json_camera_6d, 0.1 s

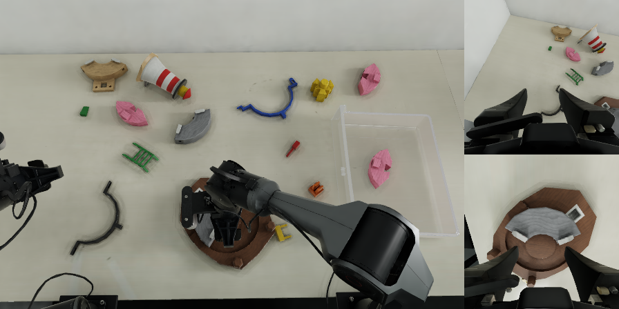R -14 139 791, -2 41 91, -5 -91 41, 85. L -379 38 641, -17 -14 97, 96 -25 13, 58. Camera 834, 0 -42 -91
{"right": {"position": [-0.014, 0.139, 0.791], "rotation": [-0.998, 0.043, -0.038, -0.054, -0.909, 0.412], "gripper": 0.085}, "left": {"position": [-0.379, 0.038, 0.641], "rotation": [-0.225, -0.958, -0.180, 0.959, -0.250, 0.132], "gripper": 0.058}}

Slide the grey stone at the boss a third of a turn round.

{"right": {"position": [-0.012, 0.146, 0.804], "rotation": [-0.999, 0.035, -0.023, -0.041, -0.907, 0.419], "gripper": 0.085}, "left": {"position": [-0.379, 0.038, 0.641], "rotation": [-0.225, -0.958, -0.180, 0.959, -0.250, 0.132], "gripper": 0.058}}
